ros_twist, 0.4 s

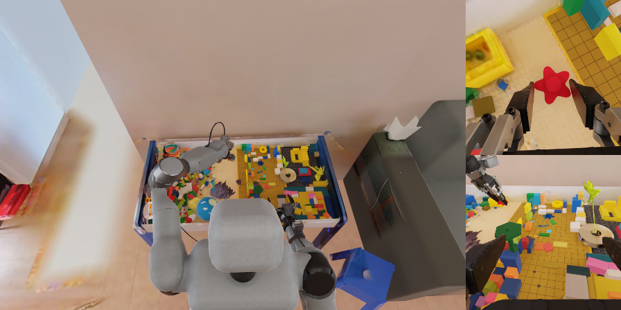R 413 -199 155, 95 16 -27, 16 -99 -2, 100. L 717 37 48, 41 -18 -90, -39 -92 0, 38. Camera -160 21 1337, 57 0 -82, -2 -100 -1

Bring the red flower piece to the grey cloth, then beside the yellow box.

right_twist: {linear: {x: 0.000, y: 0.000, z: 0.000}, angular: {x: 0.00, y: 0.00, z: 0.00}}
right_gripper: {position: 0.100}
left_twist: {linear: {x: 0.021, y: -0.003, z: -0.039}, angular: {x: 0.00, y: 0.00, z: 0.00}}
left_gripper: {position: 0.022}
